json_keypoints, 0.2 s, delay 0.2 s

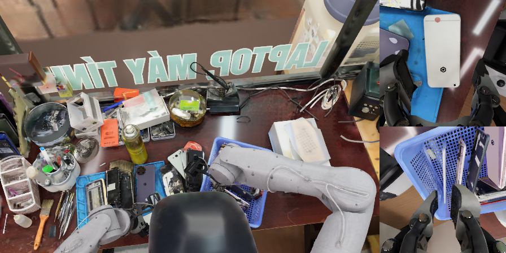R 380 -112 176, 2 3 -100, 80 -61 -1, 17. L 310 135 67, 22 -47 -85, -93 -36 -5, 80. Camera 33 13 1332, 45 -3 -89, -5 -100 0
{"right": {"points": [377.7, -116.5, 296.2, 365.1, -101.3, 176.4, 394.6, -123.7, 176.2]}, "left": {"points": [282.9, 191.4, 169.5, 263.5, 117.1, 64.7, 356.3, 153.0, 69.5]}}

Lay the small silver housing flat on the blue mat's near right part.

{"right": {"points": [377.5, -116.4, 296.2, 365.1, -101.3, 176.4, 394.4, -123.6, 176.2]}, "left": {"points": [285.2, 191.8, 174.2, 265.0, 117.0, 69.1, 361.0, 154.1, 74.8]}}
